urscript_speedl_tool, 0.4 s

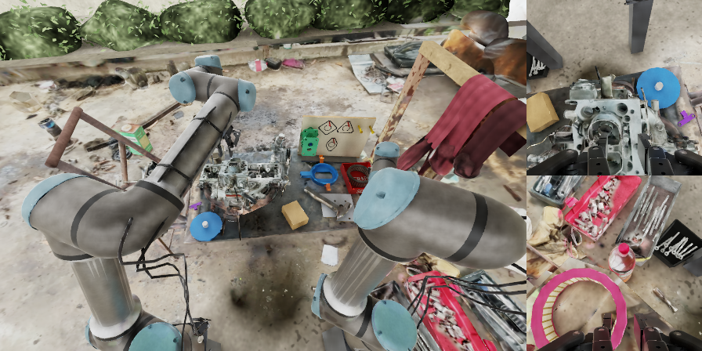R 473 851 506, 18 97 -18, -71 0 -70, 27. L -150 597 598, 6 96 -27, -99 9 9, 35. Camera 924, -1 77 63, 100 2 0

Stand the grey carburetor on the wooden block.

speedl(in_tool([0.000, 0.000, 0.000, 0.00, 0.00, 0.00]), a=5) # right
rq_move(178) # right
speedl(in_tool([-0.005, -0.015, 0.010, -0.03, 0.08, -0.03]), a=5) # left
rq_move(155) # left
